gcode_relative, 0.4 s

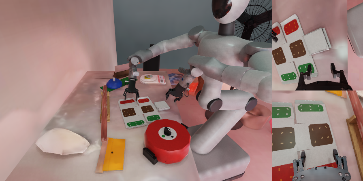R 528 -129 58, 28 68 -68, 96 -16 23, 69. L 316 29 109, 23 -38 -90, -88 32 -36, 49. Camera 762 745 646, -25 -82 -51, -95 30 -1

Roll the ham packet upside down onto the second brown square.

T1 G91 G1 X12.9 Y0.7 Z-6.9 A3.3 B5.1 C-8.6 S70.1
T2 G91 G1 X-15.9 Y-39.6 Z-11.4 A-1.2 B-1.3 C9.2 S48.1
